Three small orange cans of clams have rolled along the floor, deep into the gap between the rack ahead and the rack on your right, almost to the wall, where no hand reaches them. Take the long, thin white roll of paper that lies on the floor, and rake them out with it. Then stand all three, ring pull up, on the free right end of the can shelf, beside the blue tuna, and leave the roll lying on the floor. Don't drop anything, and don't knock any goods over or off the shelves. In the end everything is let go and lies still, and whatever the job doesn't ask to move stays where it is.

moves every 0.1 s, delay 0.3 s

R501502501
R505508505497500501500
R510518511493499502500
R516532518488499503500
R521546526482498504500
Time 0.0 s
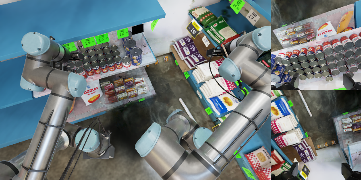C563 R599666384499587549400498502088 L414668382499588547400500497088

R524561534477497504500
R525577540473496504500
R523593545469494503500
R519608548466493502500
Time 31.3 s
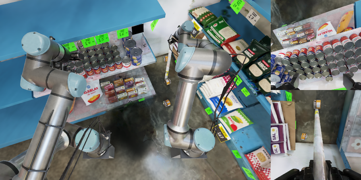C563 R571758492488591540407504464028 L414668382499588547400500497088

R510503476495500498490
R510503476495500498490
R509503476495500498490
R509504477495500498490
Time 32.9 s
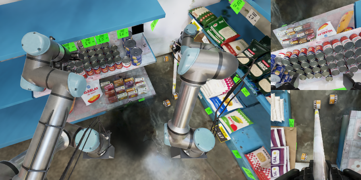C563 R579762470495597524407504464028 L414668382499588547400500497088

R501496501501501500490
R498489513504502500490
R493479530508503500490
R489470544512504500490
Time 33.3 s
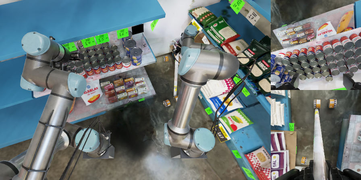C563 R581763467496598522407504464028 L414668382499588547400500497088

R485464555515505501490
R483460562517506501490
R482457566518506501490
R482455568519506501490
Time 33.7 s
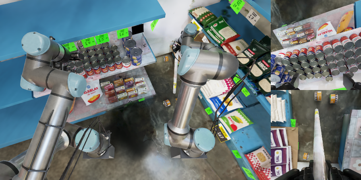C563 R579759473496596527406506466028 L414668382499588547400500497088

R481454569519506502490
R481454569519506502490
R481453569519506502490
R481453569519506501490
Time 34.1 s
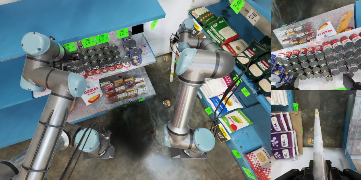C563 R575749488497591541405510472028 L414668382499588547400500497088

R482455567519506501490
R483457564518506501490
R485463555516505501490
R488469547513505501490
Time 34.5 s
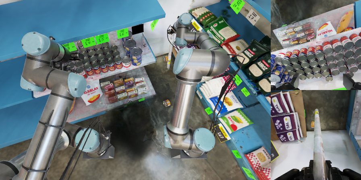C563 R570738505498583555403512478028 L414668382499588547400500497088

R492478532509503501490
R495486520506502501490
R497493511503501500490
R499496506
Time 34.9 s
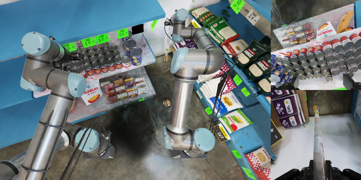C563 R567729519500575566402514484028 L414668382499588547400500497088

R500499503
hold
hold
hold
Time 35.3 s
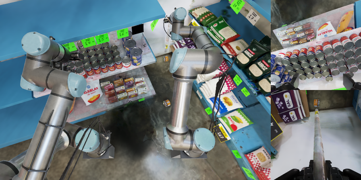C563 R566726522500573569402514486028 L414668382499588547400500497088

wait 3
R500505502
R500509505
R500514507
R500517510
R500519511
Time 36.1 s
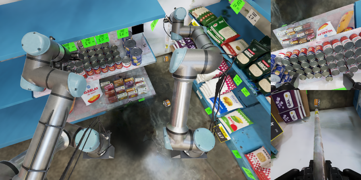C563 R566726523501573569402514486028 L414668382499588547400500497088

R501520512
R501520512
R501521512
R501521512
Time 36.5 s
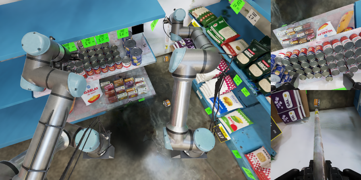C563 R566730525501573569402514486028 L414668382499588547400500497088

R501521512
R501521512499500500490
R501521512
R501521512
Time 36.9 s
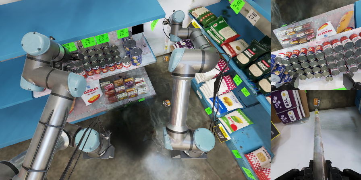C563 R566735528501573569402514486028 L414668382499588547400500497088

R501521511
R501522511
R501522511
R501522510
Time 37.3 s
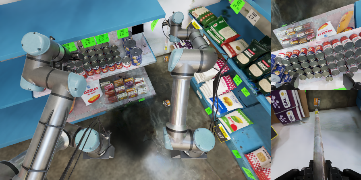C563 R566740531501573568402514486028 L414668382499588547400500497088

R501522510
R501522509
R502522508
R502523507
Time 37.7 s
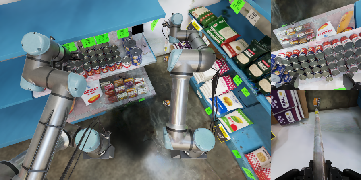C563 R567746533501574568402514486028 L414668382499588547400500497088

R503523506
R503523506
R503523506
R503523506
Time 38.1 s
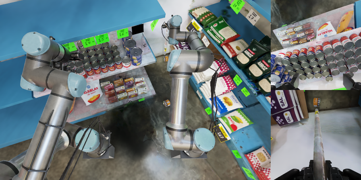C563 R567751535501574568402514486028 L414668382499588547400500497088

R503523506
R504519501
R504515497499500500490
R503510493
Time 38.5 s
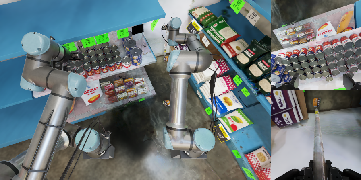C563 R567757536501574568402514486028 L414668382499588547400500497088

R503506489
R502502488497501500490
R502496488497501500490
R502494487496501499490
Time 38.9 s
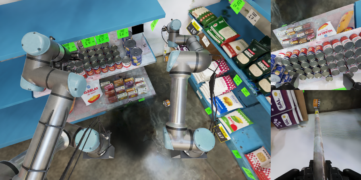C563 R568761536501574567402514486028 L414668382499588547400500497088

R502494486495501499490
R501493484494501499490
R501492482493501499490
R501492480492501499490
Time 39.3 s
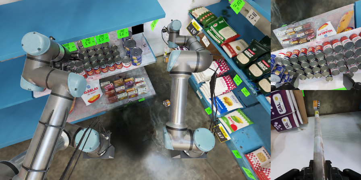C563 R568761533502576565402514486028 L414668382499588547400500497088

R501492478492501499490
R502493477491501499490
R502493477491501499490
R502494476491501499490
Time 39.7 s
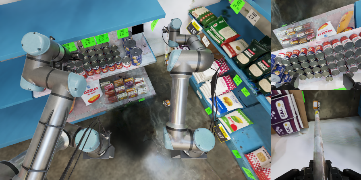C563 R569760529503579561402514486028 L414668382499588547400500497088

R502495476491501499490
R502496476491501499490
R502497476491501498490
R502498476490502498490
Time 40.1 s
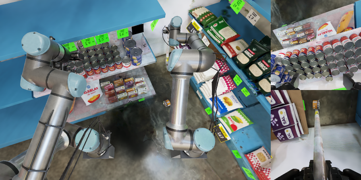C563 R569759524504583555402514486028 L414668382499588547400500497088

R502499476490502498490
R503500476490502499490
R503501476490501499490
R503502475491501499490
